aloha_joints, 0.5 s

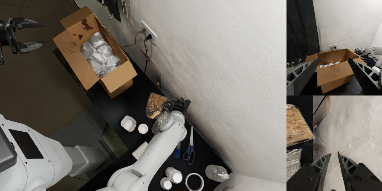R joints -57 -76 55 -42 -44 -7 22, 610 -114 77, 66 35 -67, 73 -6 68, 25. L joints 129 -78 -162 -124 -29 29 -76, 254 393 444, 88 -39 -26, -40 -92 3, 82. Camera 276 -202 1108, 18 22 -96, 77 -63 0
[2.245, -1.366, -2.826, -2.162, -0.509, 0.513, -1.327, 1.00, -0.998, -1.329, 0.957, -0.735, -0.771, -0.119, 0.390, 0.30]

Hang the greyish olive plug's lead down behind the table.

[2.245, -1.366, -2.826, -2.162, -0.509, 0.513, -1.327, 1.00, -1.290, -1.051, 1.058, -1.382, -0.678, 0.056, 0.591, 0.81]
